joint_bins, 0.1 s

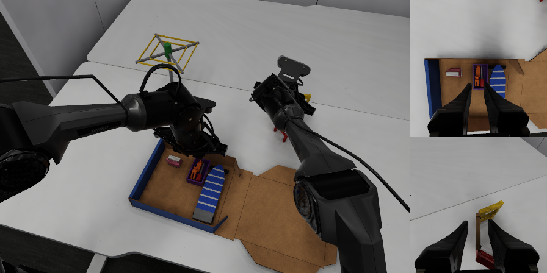R joints 25 146 -127 -45 51 70, 600 -143 103, 66 -26 -70, -36 -93 0, 35. L joints -37 116 -87 8 54 -39, 366 60 104, 22 -2 -98, -7 -100 0, 22. Camera 5 -61 689, 57 15 -81, 25 -97 0

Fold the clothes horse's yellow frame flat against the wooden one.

128 128 128 128 128 128 78 128 128 128 128 128 128 57
